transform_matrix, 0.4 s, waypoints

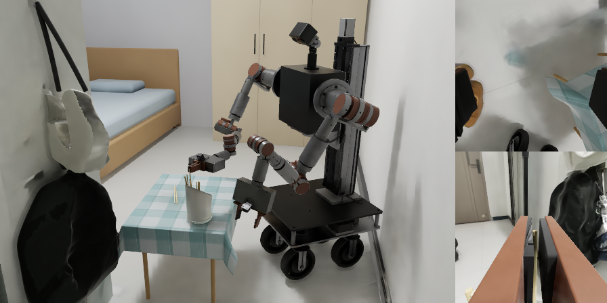R 583 113 256, 84 55 4, 55 -84 -2, 4. L 460 444 160, 24 0 -97, 60 -78 15, 72. Camera 988 1678 923, -32 -88 -34, -94 34 0
right matrix: -0.027 0.548 0.836 0.583 -0.040 -0.836 0.547 0.113 0.999 -0.019 0.045 0.256; gripper: 0.004
left matrix: 0.758 0.604 0.244 0.460 0.623 -0.782 0.001 0.444 0.192 0.152 -0.970 0.160; gripper: 0.072

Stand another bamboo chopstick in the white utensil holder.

right matrix: -0.023 0.548 0.836 0.581 -0.028 -0.836 0.547 0.112 0.999 -0.011 0.035 0.234; gripper: 0.019
left matrix: 0.758 0.605 0.244 0.460 0.623 -0.782 0.001 0.444 0.192 0.151 -0.970 0.160
